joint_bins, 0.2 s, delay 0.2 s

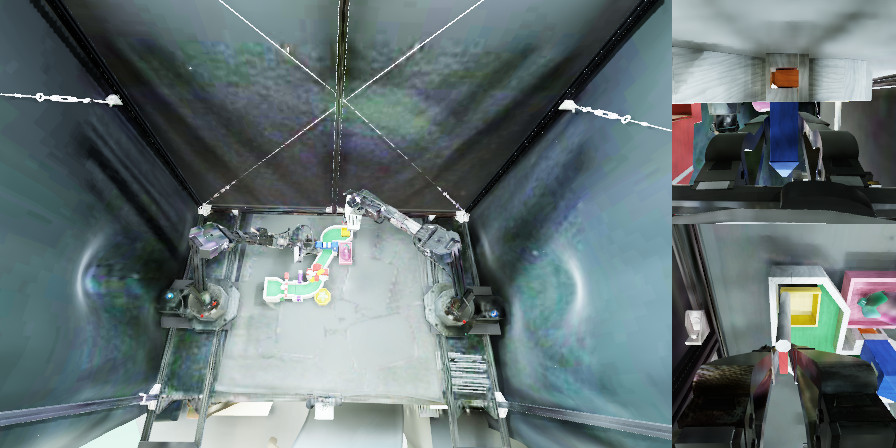R joints -42 31 -19 8 69 137, 334 -46 103, 2 20 -98, -100 0 -2, 5. L joints 48 22 39 58 -54 -25, 236 62 66, 3 -95 -32, 100 3 0, 24. Camera -234 9 1226, 45 -1 -90, 2 -100 2

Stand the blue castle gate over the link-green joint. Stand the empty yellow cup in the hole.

128 129 130 128 125 128 0 128 128 128 128 128 128 0
